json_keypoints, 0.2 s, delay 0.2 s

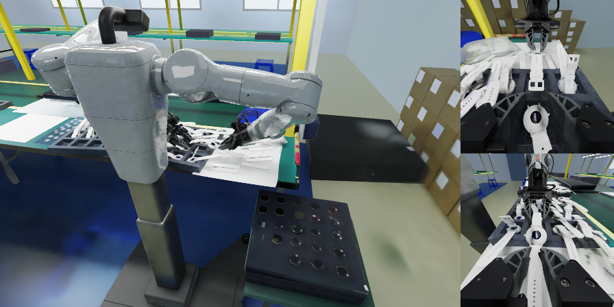R 251 -215 56, 7 84 -53, 100 -8 -1, 19. L 264 -61 36, -7 -81 -58, -100 8 0, 41. Camera -600 -436 612, 81 17 -56, 21 -98 0
{"right": {"points": [243.0, -315.8, 119.4, 231.6, -212.9, 55.7, 270.3, -216.1, 55.4]}, "left": {"points": [271.8, 37.2, 105.5, 233.4, -58.1, 36.4, 294.4, -63.0, 36.4]}}

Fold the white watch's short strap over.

{"right": {"points": [242.8, -315.7, 119.5, 240.9, -213.7, 55.6, 260.8, -215.3, 55.5]}, "left": {"points": [272.4, 37.1, 107.2, 254.2, -59.8, 38.1, 274.1, -61.4, 38.0]}}
